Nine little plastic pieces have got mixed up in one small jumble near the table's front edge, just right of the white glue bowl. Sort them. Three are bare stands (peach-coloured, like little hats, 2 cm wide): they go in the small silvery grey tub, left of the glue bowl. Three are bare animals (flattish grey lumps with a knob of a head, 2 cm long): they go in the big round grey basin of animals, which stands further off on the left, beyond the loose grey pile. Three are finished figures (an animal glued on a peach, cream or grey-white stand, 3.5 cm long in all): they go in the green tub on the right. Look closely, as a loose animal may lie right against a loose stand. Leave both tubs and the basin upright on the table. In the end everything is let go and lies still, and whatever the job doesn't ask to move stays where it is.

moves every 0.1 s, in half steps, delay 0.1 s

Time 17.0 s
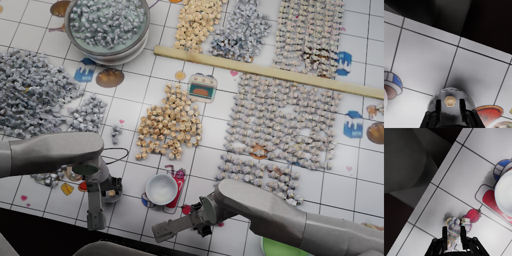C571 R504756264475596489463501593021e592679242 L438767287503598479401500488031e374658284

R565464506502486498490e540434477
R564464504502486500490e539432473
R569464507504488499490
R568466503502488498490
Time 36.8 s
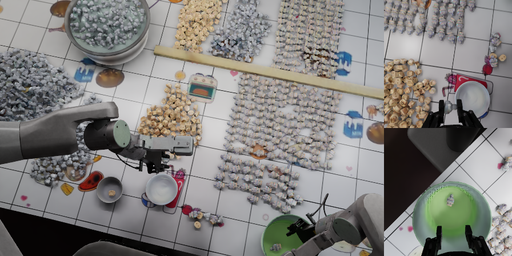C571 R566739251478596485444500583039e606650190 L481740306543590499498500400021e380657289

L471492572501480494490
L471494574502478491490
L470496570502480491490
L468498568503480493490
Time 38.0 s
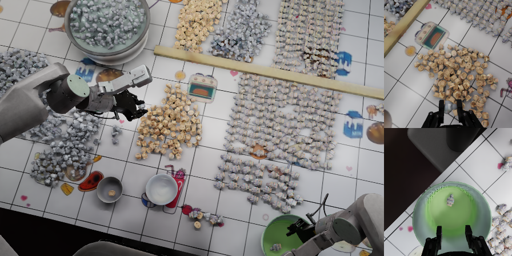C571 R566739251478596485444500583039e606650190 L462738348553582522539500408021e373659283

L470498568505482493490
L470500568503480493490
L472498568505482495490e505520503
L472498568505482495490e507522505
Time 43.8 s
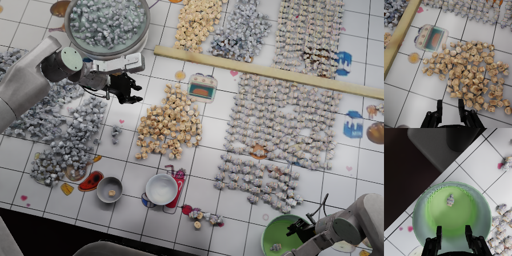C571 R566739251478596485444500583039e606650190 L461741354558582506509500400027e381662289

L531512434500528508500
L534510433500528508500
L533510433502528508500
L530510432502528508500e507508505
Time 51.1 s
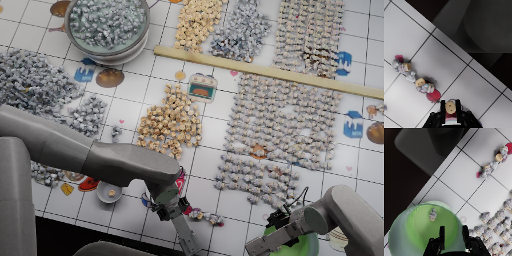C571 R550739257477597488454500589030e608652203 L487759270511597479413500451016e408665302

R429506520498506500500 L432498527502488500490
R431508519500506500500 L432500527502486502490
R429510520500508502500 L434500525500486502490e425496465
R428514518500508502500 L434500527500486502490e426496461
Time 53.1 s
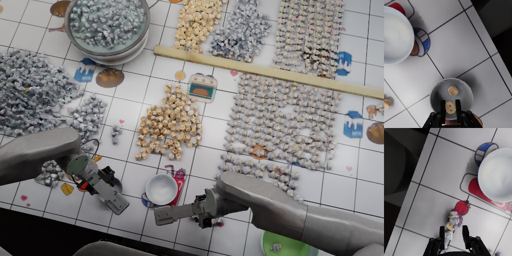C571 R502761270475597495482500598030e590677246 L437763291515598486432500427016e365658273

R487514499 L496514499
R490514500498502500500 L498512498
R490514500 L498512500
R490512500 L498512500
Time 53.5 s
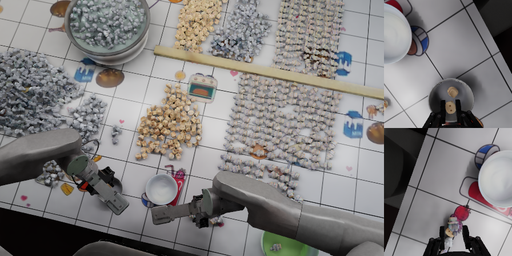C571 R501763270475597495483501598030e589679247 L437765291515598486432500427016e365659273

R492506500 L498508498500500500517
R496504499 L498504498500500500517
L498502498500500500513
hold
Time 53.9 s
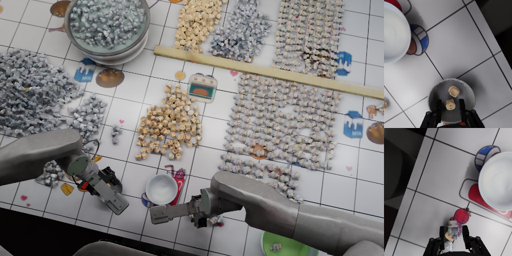C571 R500764270474597495483501599030e588680248 L436766291515598486432501427031e365659274

hold
hold
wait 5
R498510500
R497522503
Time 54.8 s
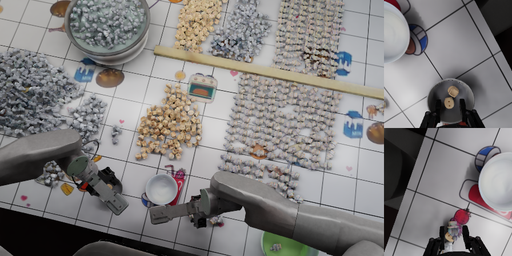C571 R499765271474597495483501599030e587681248 L436766291515598486432500427031e365659273

R498528498
R500528498
R499520496
R500512498
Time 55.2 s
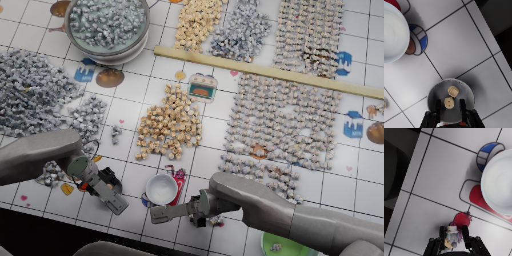C571 R499770271475597495483501599030e586683247 L436766291515598486432500427031e365659273

R498504498500500502478
R500502500500500500478
R500500498500500500487
R500500500500500500488
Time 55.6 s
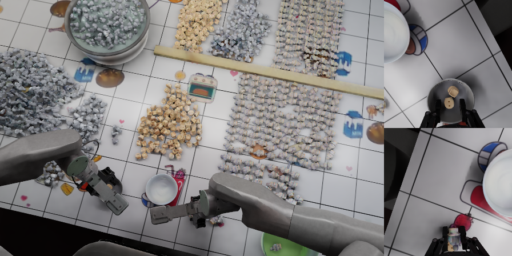C571 R499771271474596495483501599020e586683247 L436766291515598486432500427031e365659273

R500500500500500500488
R500500500500500500488
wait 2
R510472498
R520446498500498500490
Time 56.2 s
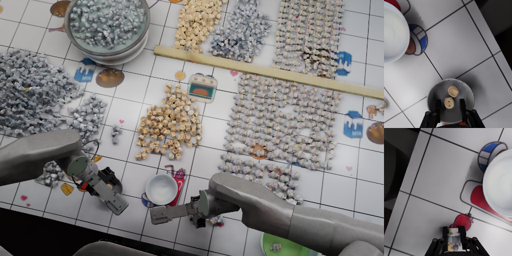C571 R499769270474597494483501598020e587681247 L436766291515598486432500427031e365659273

R537436502502490500490
R550442503502486500490
R558444502502484500490
R562448501502484500490
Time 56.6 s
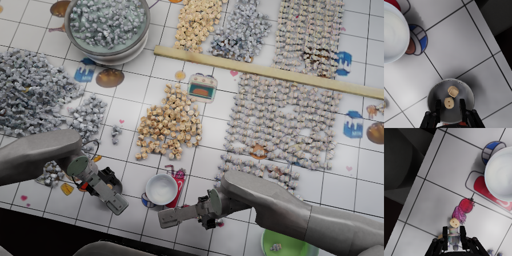C571 R507758268474596491473502596020e593673244 L436766291515598486432500427031e365659273

R564452502502484500490
R548468504502490500490
R549470501504490499490
R558464493502486500490
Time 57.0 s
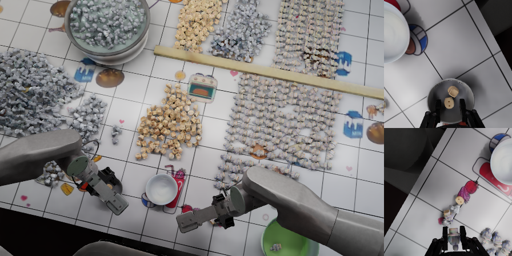C571 R517750268475596490463500593020e600664237 L436766291515598486432500427031e365659273

R567462496502486498490
R569464495502486498490
R568468491500486500490 L510472498500498500500
R569470489502488500490 L519446494498494500500
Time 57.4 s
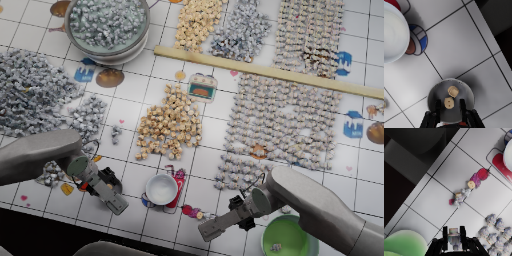C571 R529744266477596487453501588020e604658228 L436765290515598486432500426031e365659274

R573476486 L544454494500490498500
R572478484e513470430 L559478491502488498500
R571484480e509474428 L568492483502488500507
R571486480 L569498479500488500507
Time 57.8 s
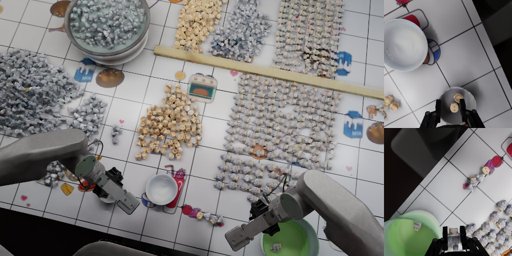C571 R544739262477596486449500586020e607653213 L447759288517598487440500420034e368659277

R571492476 L569500477500488498505
R570498472 L569500479500488498500
R569506470 L569498477498488498491
R569512470 L569498479498488498490e542540532
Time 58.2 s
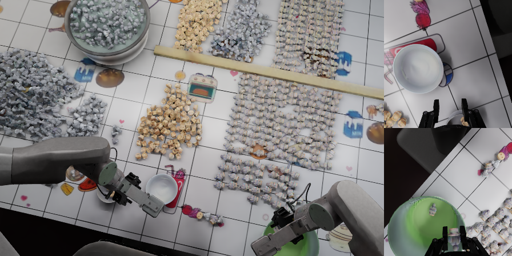C571 R556739258477597487449500586020e608651201 L458759284519598489448500415037e375662284

R557528469 L569500479500488498493e543546527
R545544470 L571500476499486496500
R515560474 L571502476497488497500
R494568481 L569502479498492498500
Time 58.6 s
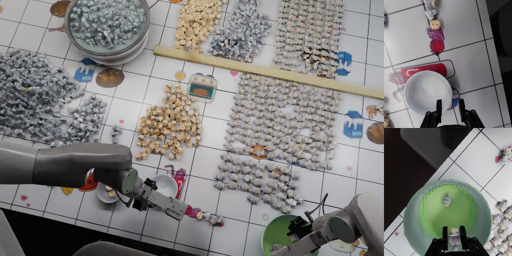C571 R566747252478597488450499587020e607651194 L473759280521597490458500409029e385671290

R482570483 L569504481
R482570483 L571504478
R484562485 L569506479499500496500
R487556487 L569508479e564524519
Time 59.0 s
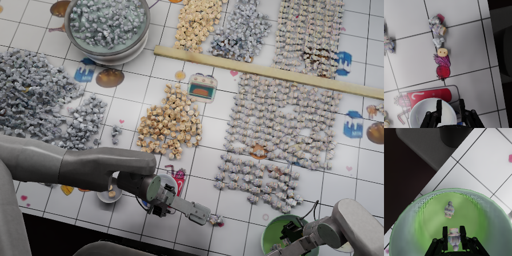C571 R563761250478597488450499587020e607652199 L487760276522597491459500409029e397679294

R492532492498500500523 L567512479e569520518
R494510493496500501523 L566514483
R505472503498500500518 L562518482
R512442508 L559522481
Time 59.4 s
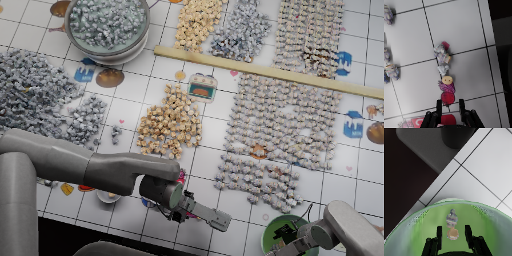C571 R562763248477596485450502587042e608653201 L500762272523597490459501409029e409684297

R511450514 L538516486
R511450514 L517506492e520490508
R512444510 L504502501e509478512
R514444515 L502500508
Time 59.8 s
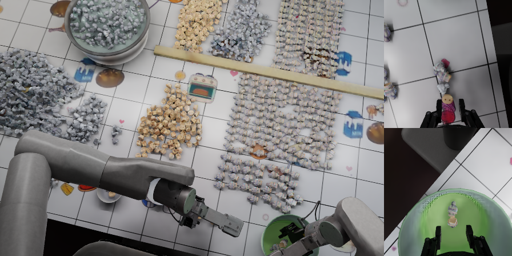C571 R564754250477596485450502587042e607651196 L504765270523597489460500409029e415687297

R511460512 L501500504
R508468508
R506470507 Le506476511
R506472507 Le509470514
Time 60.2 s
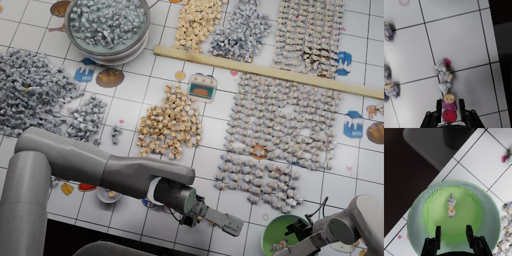C571 R566746251477596486450501587042e607650192 L504765270523597489460500409029e416685298

R504478507 L500498508
R503482505
R503482503
R503482503 Le509468512
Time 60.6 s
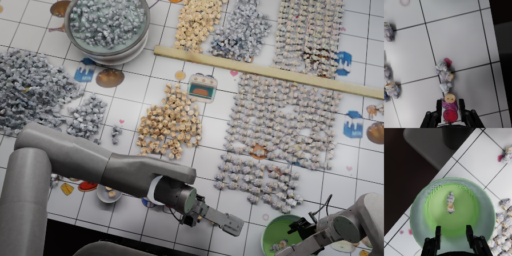C571 R567742252477596486450501587042e606650191 L504764271523597490459500409029e417681299

R503482503 Le511462514
R503486503 L499500506
R501492504
R500496502
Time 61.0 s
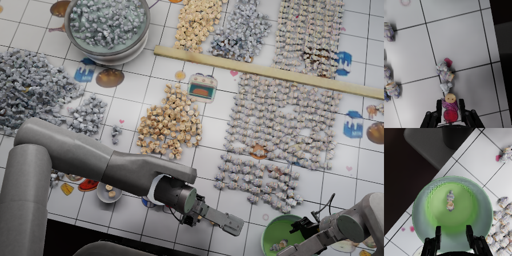C571 R568739252477596486450501587042e606650190 L504764271523597490459501409029e418678300

hold
hold
hold
hold
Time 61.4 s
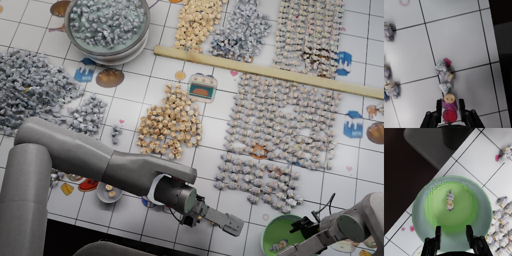C571 R568739252477596486450501587042e606650190 L504765271523597490459500409029e419678301

hold
hold
L500506500
L500512500
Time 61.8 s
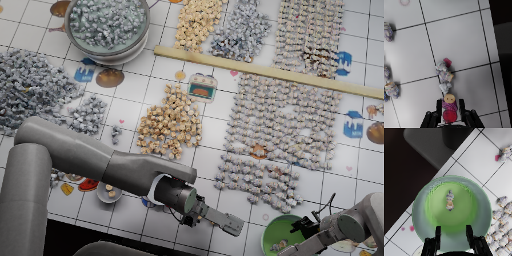C571 R568739252477596486450501587042e606650190 L505765271523597490459500409029e419677301

L500512500
L500514498e512478508
L500516498e514474509
L497514505
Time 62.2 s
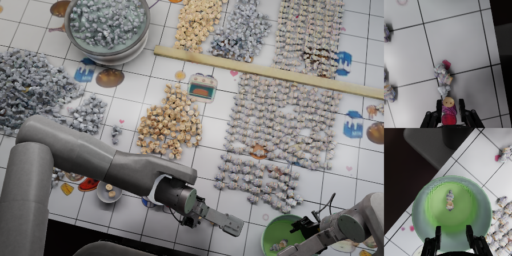C571 R568739252477596486450501587042e606650190 L505768270523597490460500409029e420676301

L498512502
L500514500
L500514498e509486504
L498512498e511482506
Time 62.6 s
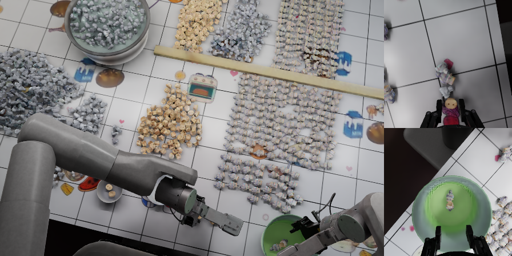C571 R568739252477596486450501587042e606650190 L505770271523597490460500408029e422675302

L499508504
L498506502500500500478
L500502498500500498478
L498500498500500500487
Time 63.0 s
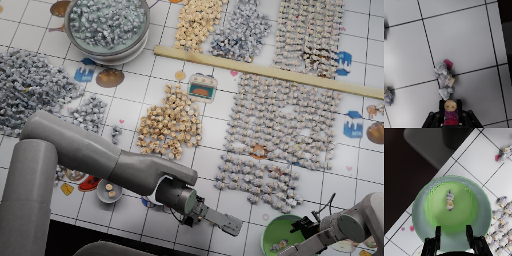C571 R568739252477596486450501587042e606650190 L505771271524597490459501409019e423673302

L498500498498500500489
L498500498498500500489
L498500500500500500489
hold
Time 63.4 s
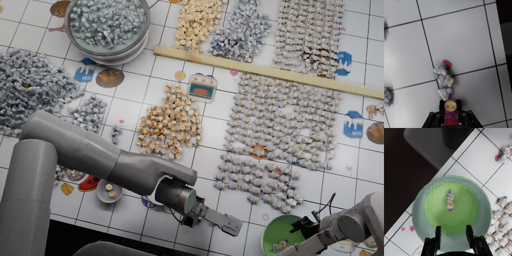C571 R568739252477596486450501587042e606650190 L505771271524597490459500409019e423673302

hold
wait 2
L498472500
L494444501
L476436511
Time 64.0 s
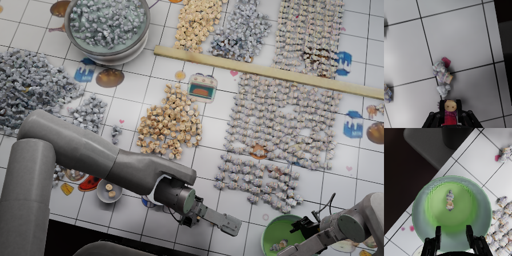C571 R568739252477596486450501587042e606650190 L503766271523597489459499409019e420670303

L454446516e454436506
L437468522502500502490e449436503
L432484527
L429494522
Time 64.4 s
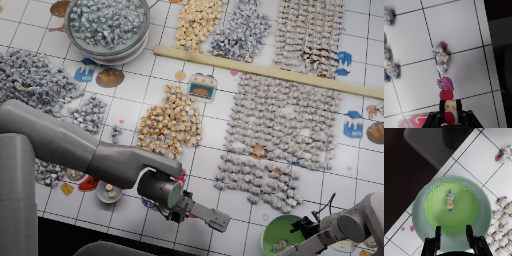C571 R568739252477596486450501587042e606650190 L492759274523597490459500409019e411660303

L429496522500498502490
L429498520
L431498521
L429498522500500502490
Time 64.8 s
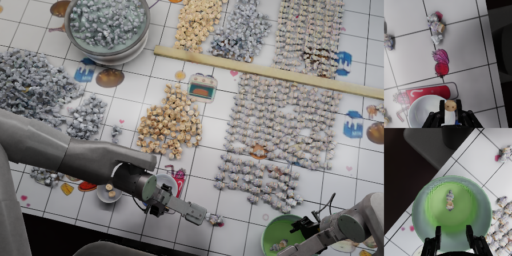C571 R568739252477596486450501587042e606650190 L480759278522597490459500409019e400655300

L429498522
L429498522500498502490
L429500520
L431500521502498502490e426504453
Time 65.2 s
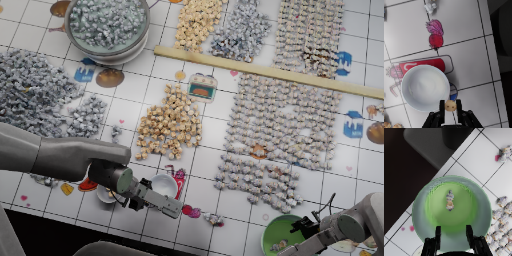C571 R568739252477596486450501587042e606650190 L465759282521597490459500409019e388649294

L431500521e424514445
L432500517498496502490
L430502517
L435508522e442518441
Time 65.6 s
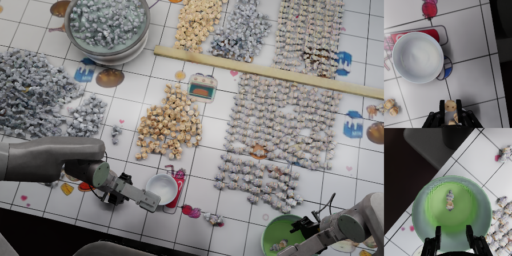C571 R568739252477596486450501587042e606650190 L450759286519598491458499409019e374650283

L435518522e444530439
L457532511
L477542505
L490528500500500500514
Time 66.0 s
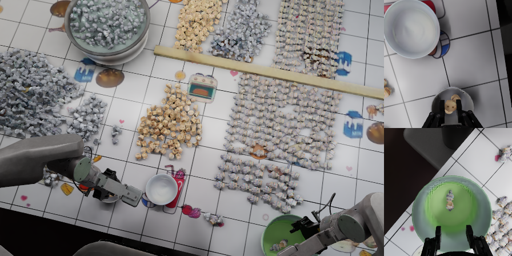C571 R568739252477596486450501587042e606650190 L441763289519598492459500409019e367653276

L496512499500502502512e497516497
L502502500500500500509e497514495
hold
hold
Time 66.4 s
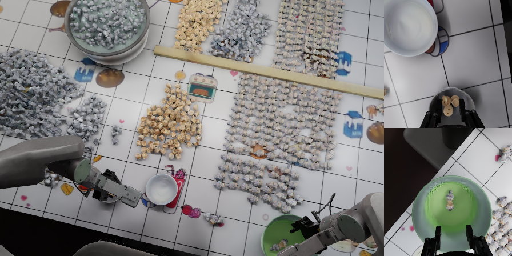C571 R568739252477596486450501587042e606650190 L440766289519598491459500409030e367655276

hold
hold
L512474499500506500500
L521448495500510500500
L546456494502520498500
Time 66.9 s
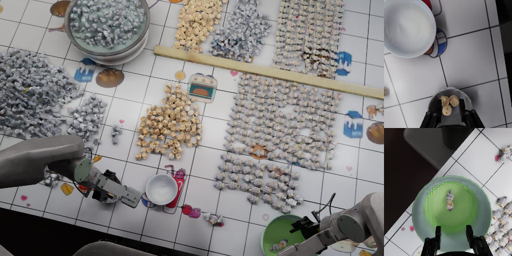C571 R568739252477596486450501587042e606650190 L442761288518598490456499410030e368655277

L563480488502526498500e534510542
L569494481500530498500e549518555
L571500476498530498500
L569500481498530498500
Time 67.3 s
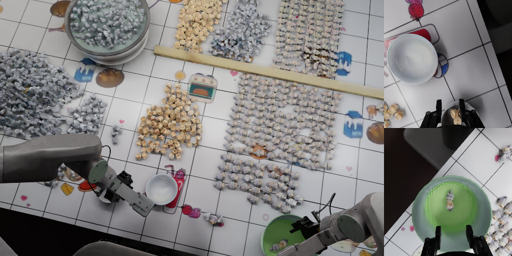C571 R568739252477596486450501587042e606650190 L455759285517598487440500420030e376655285

L569500481500530498500
L568500481500530500500
L567500479498530500500
L570500483498530498500
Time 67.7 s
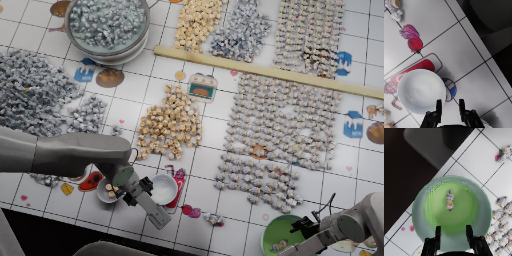C571 R568739252477596486450501587042e606650190 L468758281515597483425500434030e390656295

L570502483500530498500
L570502483500524500500e573522527
L569502481498520500500e570524521
L571504480498510498500
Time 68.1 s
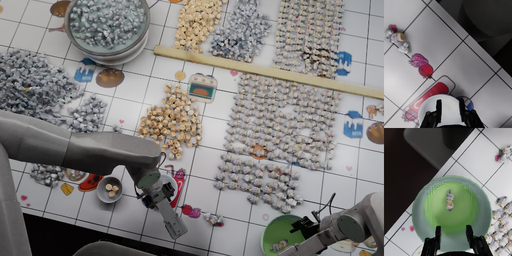C571 R568739252477596486450501587042e606650190 L482759278512597480414500449030e404659301

L569504481
L569508479
L571510480
L564512482498500498500
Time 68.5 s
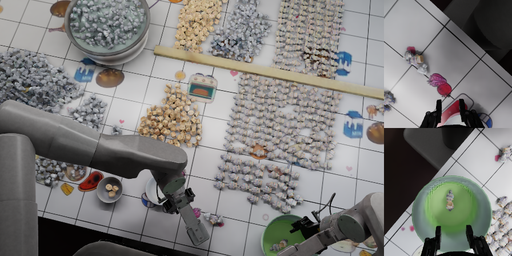C571 R568739252477596486450501587042e606650190 L495760274512597479413500450030e417663303

L554510484
L542510487
L525506492
L519506494
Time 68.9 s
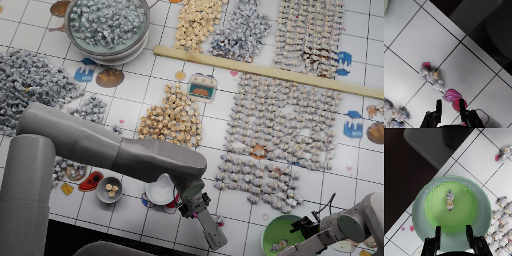C571 R568739252477596486450501587042e606650190 L504762272512597478413500450030e426666304

L521508493
L523508493
L517508494
L515506495
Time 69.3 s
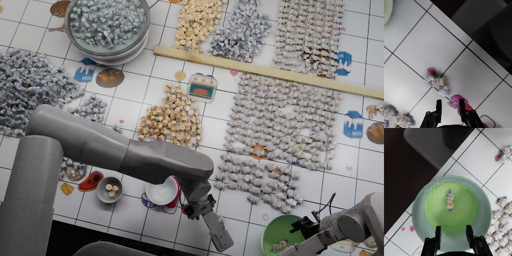C571 R568739252477596486450501587042e606650190 L507763271512597478413500450030e429668303

L515506495
L515506495e507516496
L513506495e507516496
L509504494
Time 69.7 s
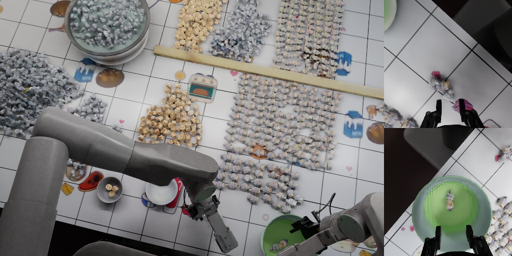C571 R568739252477596486450501587042e606650190 L510764271512597478414500450030e431670303

L503500497
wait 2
L500506498
L500512498
L500512498
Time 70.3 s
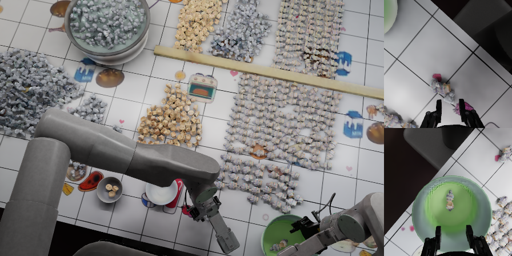C571 R568739252477596486450501587042e606650190 L510765270512597478414500450030e432671302

L500514498
L502516498
L500514498
L500514498
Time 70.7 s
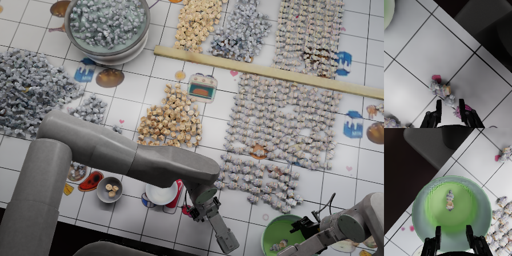C571 R568739252477596486450501587042e606650190 L510768270512597478414500450030e432673302

L500516500
L500514500
L500512498
L500510498e495516497
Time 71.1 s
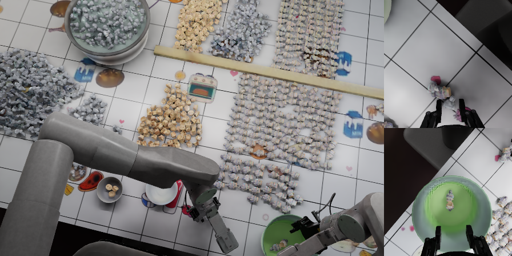C571 R568739252477596486450501587042e606650190 L510770270512597478414500450030e432674302

L500508498498500498478e495514497
L500502498498500498478
L500500502500500500486
L500500502500500500489
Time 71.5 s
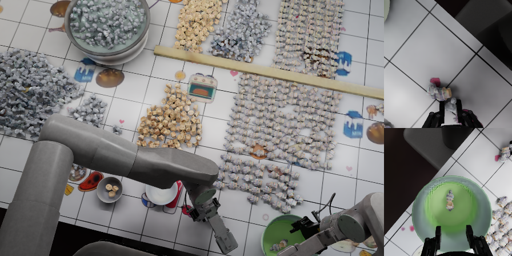C571 R568739252477596486450501587042e606650190 L510771270513597478413500450019e432675301

L500500502500500500489
L500500502500500500489
L500500500
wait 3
L495472507
L493444514
L490432529499488496490
L486436538497478495490
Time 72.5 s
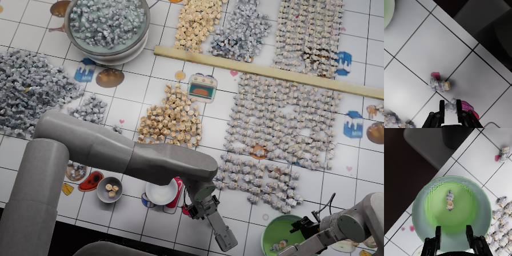C571 R568739252477596486450501587042e606650190 L509763272514596477415500447019e428671302

L483446536495480497490
L482450539495478495490
L479450544495474495490
L477456546495476495490
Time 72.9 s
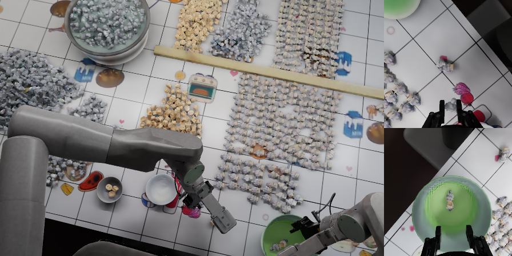C571 R568739252477596486450501587042e606650190 L505753281520595476425499433019e417667303

L477458546494476493490
L474458551494474493490
L481470537499482496490
L481472537499482496490
